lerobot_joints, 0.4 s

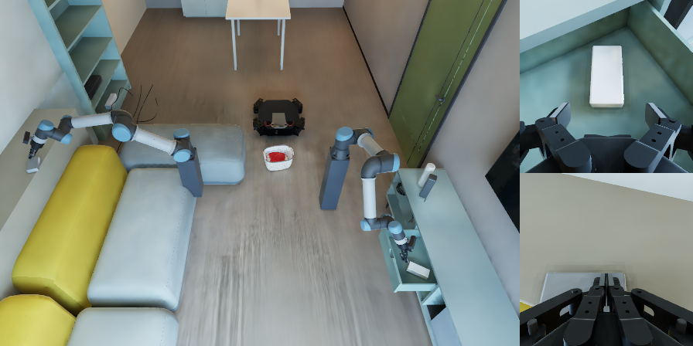R joints -262 -37 40 -135 -82 -8, 300 -1538 759, 22 -64 -74, -94 -33 0, 1. L joints -172 -17 68 -164 -64 -46, 786 965 298, 28 49 -82, 87 -50 0, 85. Camera 1858 -15 2311, -67 0 -74, 0 100 0
{"right_j1.pos": -262.1, "right_j2.pos": -36.7, "right_j3.pos": 39.8, "right_j4.pos": -135.0, "right_j5.pos": -82.2, "right_j6.pos": -8.4, "right_grip.pos": 2, "left_j1.pos": -171.7, "left_j2.pos": -17.1, "left_j3.pos": 68.1, "left_j4.pos": -164.1, "left_j5.pos": -63.7, "left_j6.pos": -46.2, "left_grip.pos": 100}

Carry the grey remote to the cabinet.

{"right_j1.pos": -262.2, "right_j2.pos": -35.5, "right_j3.pos": 40.6, "right_j4.pos": -136.4, "right_j5.pos": -82.1, "right_j6.pos": -8.5, "right_grip.pos": 0, "left_j1.pos": -174.0, "left_j2.pos": -27.1, "left_j3.pos": 78.7, "left_j4.pos": -163.5, "left_j5.pos": -62.9, "left_j6.pos": -48.6, "left_grip.pos": 100}
